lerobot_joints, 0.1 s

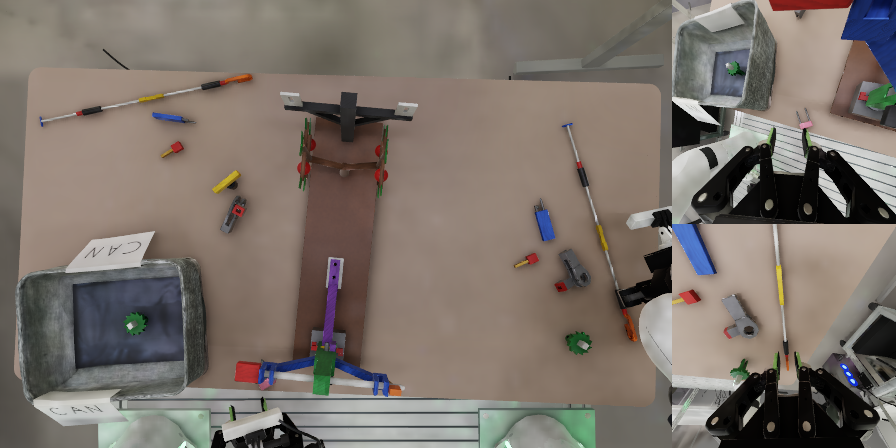R joints -7 -15 -4 -148 -8 119 -20, 346 -507 58, -25 -6 -97, 28 -96 -1, 29. L joints -19 -55 -56 -158 -15 113 -55, 166 153 106, 39 32 -87, 15 -95 -28, 47. Camera 455 -8 852, 2 2 -100, -1 -100 -2
{"right_j1.pos": -7.4, "right_j2.pos": -14.8, "right_j3.pos": -3.8, "right_j4.pos": -147.6, "right_j5.pos": -8.5, "right_j6.pos": 119.3, "right_j7.pos": -19.8, "right_grip.pos": 33, "left_j1.pos": -19.4, "left_j2.pos": -55.5, "left_j3.pos": -56.3, "left_j4.pos": -158.3, "left_j5.pos": -15.1, "left_j6.pos": 113.3, "left_j7.pos": -54.6, "left_grip.pos": 53}

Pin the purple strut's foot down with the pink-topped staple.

{"right_j1.pos": -7.5, "right_j2.pos": -14.6, "right_j3.pos": -3.7, "right_j4.pos": -147.3, "right_j5.pos": -8.9, "right_j6.pos": 119.1, "right_j7.pos": -19.4, "right_grip.pos": 33, "left_j1.pos": -17.5, "left_j2.pos": -57.4, "left_j3.pos": -64.0, "left_j4.pos": -157.6, "left_j5.pos": -17.0, "left_j6.pos": 114.0, "left_j7.pos": -65.2, "left_grip.pos": 53}
